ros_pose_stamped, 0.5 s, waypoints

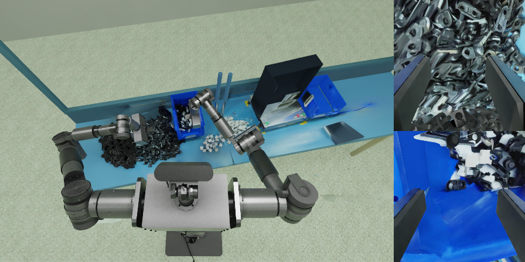R 550 -13 176, 25 4 -97, 95 16 26, 46. L 430 251 206, 20 -17 -96, -97 -18 -17, 35. Camera -121 -38 1332, 45 1 -89, 0 -100 -1
right_pose: {position: {x: 0.5498, y: -0.0132, z: 0.1758}, orientation: {x: 0.641, y: 0.757, z: 0.100, w: 0.083}}
right_gripper: {position: 0.0462}
left_pose: {position: {x: 0.4296, y: 0.2512, z: 0.2058}, orientation: {x: 0.758, y: -0.639, z: 0.133, w: 0.003}}
left_gripper: {position: 0.0350}

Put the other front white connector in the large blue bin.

right_pose: {position: {x: 0.5446, y: -0.0165, z: 0.2030}, orientation: {x: 0.638, y: 0.758, z: 0.104, w: 0.085}}
right_gripper: {position: 0.0460}
left_pose: {position: {x: 0.4308, y: 0.2534, z: 0.2067}, orientation: {x: 0.758, y: -0.638, z: 0.135, w: 0.000}}
left_gripper: {position: 0.0356}
